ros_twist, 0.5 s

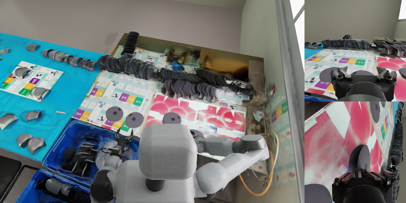R 506 -169 31, 72 40 -56, 49 27 83, 11. L 413 207 176, 95 -14 -27, -14 -99 1, 89. Camera -125 -8 1347, 55 2 -84, 1 -100 -2

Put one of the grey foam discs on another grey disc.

right_twist: {linear: {x: -0.031, y: -0.017, z: -0.001}, angular: {x: 0.00, y: 0.01, z: 0.00}}
right_gripper: {position: 0.020}
left_twist: {linear: {x: 0.000, y: 0.000, z: 0.000}, angular: {x: 0.00, y: 0.00, z: 0.00}}
left_gripper: {position: 0.089}
